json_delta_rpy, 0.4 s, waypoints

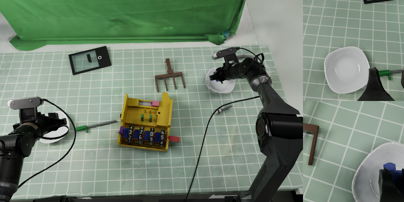R 508 -283 77, 47 19 -86, 36 -93 -1, 20. L 263 326 197, 64 8 -77, 12 -99 0, 35. Camera -1 -1 860, 44 0 -90, 0 -100 0

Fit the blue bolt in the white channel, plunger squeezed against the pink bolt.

{"right": {"position": {"x": -57.2, "y": 153.8, "z": 65.1}, "rotation": {"roll": -0.8, "pitch": 0.0, "yaw": 28.9}, "grip": 0.00}}
